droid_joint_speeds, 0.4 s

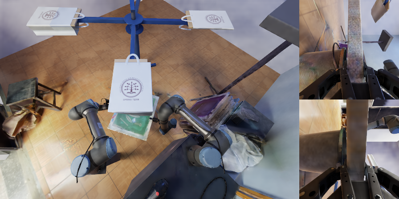R joints -53 -190 -96 -76 235 88, 409 -59 286, 31 95 -2, 1 2 100, 36. L joints -58 -194 -49 -112 23 85, 618 327 284, 15 -99 -3, 1 -3 100, 36. Camera 70 2 1654, 40 -4 -91, -5 -100 2

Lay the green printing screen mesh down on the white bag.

[-0.03, 0.36, -0.45, 0.09, 0.05, 0.25, 1.00, -0.11, 0.40, -0.42, 0.32, 0.00, -0.49, 1.00]
